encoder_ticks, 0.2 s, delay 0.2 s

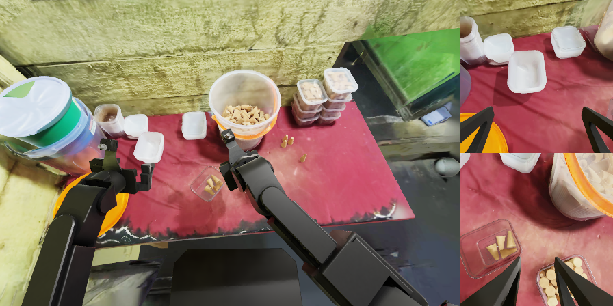R joints -5 5 43 -98 -1 -16 66, 471 9 126, 52 21 -83, 45 -89 6, 38. L joints -15 -16 7 105 17 -10 -39, 471 287 145, 78 -11 -61, -14 -99 -1, 98. Torso joints 12. Base. Camera 218 24 654, 49 0 -87, -1 -100 0
1987,2102,2532,934,2033,1868,2800,38,1877,1861,2129,3240,2247,1929,1604,98,12,0,0,2048

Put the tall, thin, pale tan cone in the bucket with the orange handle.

2013,2256,2444,853,1915,1901,2740,54,1877,1861,2129,3240,2247,1929,1604,100,12,0,0,2048
